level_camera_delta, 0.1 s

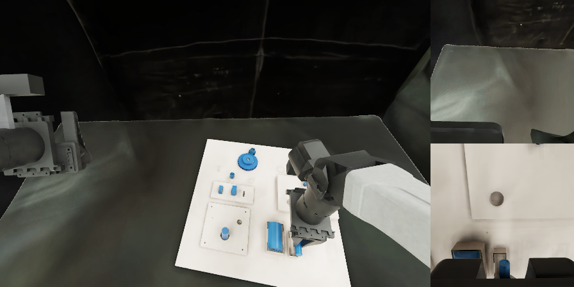R 178 503 114, 2 100 3, 99 -1 -17, 11. L -297 331 227, -6 69 73, 100 2 6, 74. Camera 546, -2 78 63, 100 2 0

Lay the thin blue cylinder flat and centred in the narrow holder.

R494498505501501501489 L500500500
